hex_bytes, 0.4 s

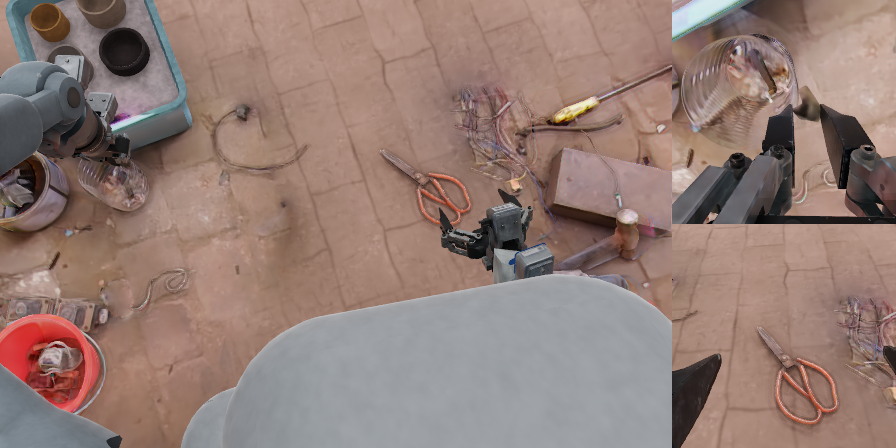R 215 957 249, -24 58 78, 95 -1 30, 101. L -370 1013 329, 1 100 4, 100 -1 -4, 18. Camera 1189, 0 98 21, 100 0 0

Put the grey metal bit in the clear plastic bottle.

8008008008008008000007DE6149A380E78B791D9E
